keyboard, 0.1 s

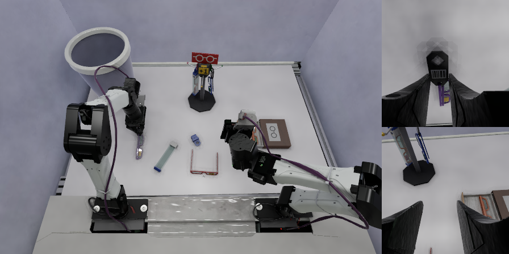R 157 657 388, 2 14 99, 100 3 -2, 49. L -234 820 446, 2 99 13, 100 -2 0, 25. Camera 851, 0 87 49, 100 0 0

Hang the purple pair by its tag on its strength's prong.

L> d13 r14 w3 i4 x25
